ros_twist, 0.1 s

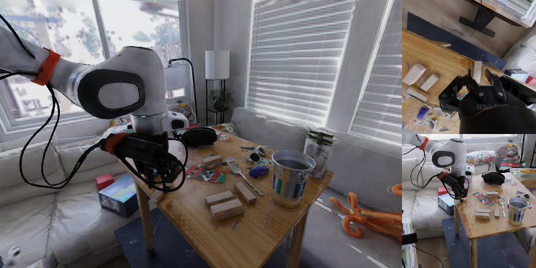R 401 -1 31, -1 1 -100, -35 94 1, 47. Camera 203 -382 355, 64 67 -38, 71 -70 -3

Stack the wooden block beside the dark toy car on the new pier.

twist: {linear: {x: 0.000, y: 0.000, z: -0.019}, angular: {x: 0.00, y: 0.00, z: 0.00}}
gripper: {position: 0.046}
